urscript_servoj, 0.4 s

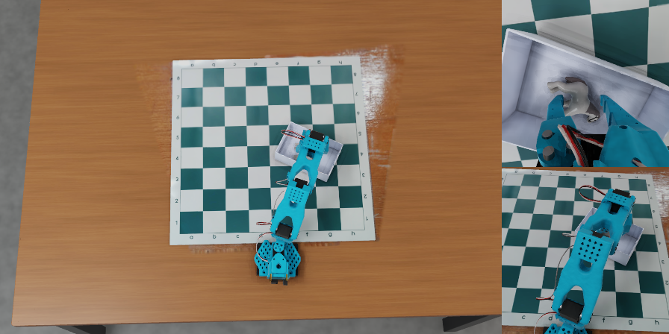R joints 18 41 -25 69 107, 261 -77 24, 14 -2 -99, -7 -100 1, 37. Camera -345 58 1629, 33 1 -94, 2 -100 0
servoj([0.3215, 0.7077, -0.4313, 1.1957, 1.8710])
rq_move(171)

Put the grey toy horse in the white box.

servoj([0.3257, 0.6279, -0.5347, 1.3806, 1.8668])
rq_move(157)
